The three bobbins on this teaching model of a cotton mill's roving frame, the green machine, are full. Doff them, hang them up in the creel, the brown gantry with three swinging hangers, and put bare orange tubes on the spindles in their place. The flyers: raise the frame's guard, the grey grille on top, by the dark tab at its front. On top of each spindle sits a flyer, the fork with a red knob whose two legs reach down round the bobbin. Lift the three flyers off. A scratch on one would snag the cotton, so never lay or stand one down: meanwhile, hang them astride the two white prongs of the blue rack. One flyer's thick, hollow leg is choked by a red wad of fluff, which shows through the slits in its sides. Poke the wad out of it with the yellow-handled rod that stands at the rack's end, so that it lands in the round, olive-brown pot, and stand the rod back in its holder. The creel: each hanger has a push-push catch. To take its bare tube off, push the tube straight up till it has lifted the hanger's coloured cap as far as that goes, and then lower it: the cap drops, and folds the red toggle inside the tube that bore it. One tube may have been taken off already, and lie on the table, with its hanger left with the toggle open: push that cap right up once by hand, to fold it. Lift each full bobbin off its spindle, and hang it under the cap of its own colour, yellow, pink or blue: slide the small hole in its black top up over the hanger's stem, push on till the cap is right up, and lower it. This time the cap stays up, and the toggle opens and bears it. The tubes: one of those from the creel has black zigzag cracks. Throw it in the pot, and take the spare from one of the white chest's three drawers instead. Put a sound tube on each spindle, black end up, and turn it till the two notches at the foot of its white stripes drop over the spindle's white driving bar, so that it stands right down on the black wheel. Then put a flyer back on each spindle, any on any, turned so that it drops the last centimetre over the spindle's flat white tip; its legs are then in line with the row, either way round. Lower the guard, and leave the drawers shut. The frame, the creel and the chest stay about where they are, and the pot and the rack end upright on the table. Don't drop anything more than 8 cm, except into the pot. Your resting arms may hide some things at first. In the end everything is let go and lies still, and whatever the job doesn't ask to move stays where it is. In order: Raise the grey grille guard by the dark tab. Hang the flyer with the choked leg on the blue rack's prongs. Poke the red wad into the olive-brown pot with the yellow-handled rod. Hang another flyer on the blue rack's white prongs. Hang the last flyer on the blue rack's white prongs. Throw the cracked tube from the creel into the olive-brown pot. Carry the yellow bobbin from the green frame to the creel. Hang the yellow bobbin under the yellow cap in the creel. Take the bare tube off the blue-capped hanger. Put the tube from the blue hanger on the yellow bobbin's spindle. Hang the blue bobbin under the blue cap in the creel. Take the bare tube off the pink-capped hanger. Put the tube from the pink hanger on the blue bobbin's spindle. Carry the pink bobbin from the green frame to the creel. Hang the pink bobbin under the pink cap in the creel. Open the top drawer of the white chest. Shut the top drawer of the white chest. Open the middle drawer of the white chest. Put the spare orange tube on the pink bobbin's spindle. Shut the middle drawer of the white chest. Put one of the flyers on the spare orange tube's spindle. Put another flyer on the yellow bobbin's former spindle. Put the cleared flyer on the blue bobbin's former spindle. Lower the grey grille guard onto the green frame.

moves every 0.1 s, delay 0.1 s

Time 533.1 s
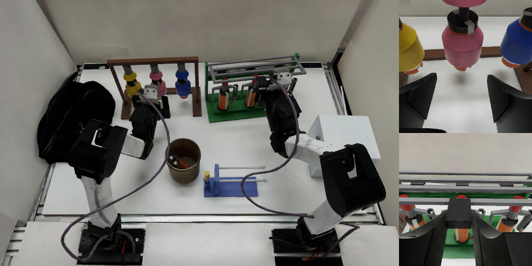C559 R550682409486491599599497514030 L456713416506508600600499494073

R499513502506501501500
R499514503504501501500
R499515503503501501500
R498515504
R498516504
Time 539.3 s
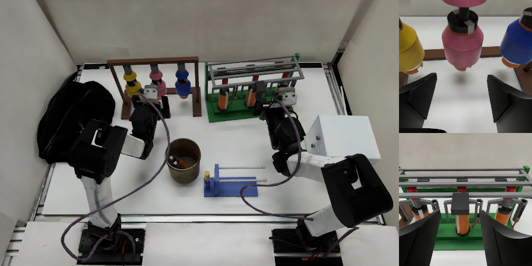C559 R552682398488482598599499512054 L456713416506508600600499494073

R500510490497499498500
R500509492497500498500
R500510495497500498500
R500511497497500498500
R500513498496500498500
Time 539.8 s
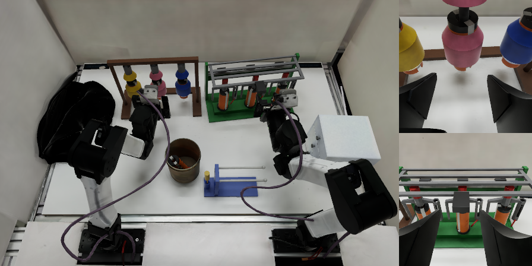C559 R551681395487482598599499513054 L456713416506508600600499494073

R500513498496500498500
R500513498497500498500
R500511499497500498500
R500507499
R500503500
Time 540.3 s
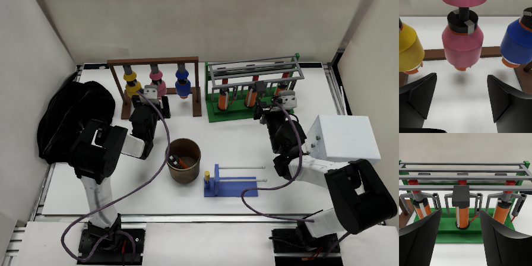C559 R552683395487485598599498513054 L456713416506508600600499494073

R500502500
hold
hold
hold
hold
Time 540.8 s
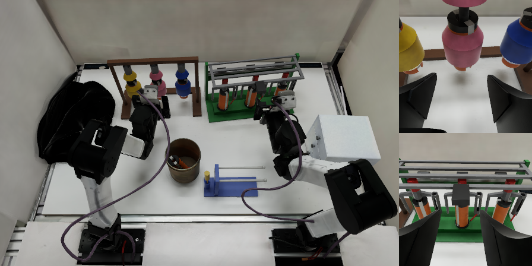C559 R552684395487486598599497513054 L456713416506508600600499494073

hold
hold
hold
hold
hold
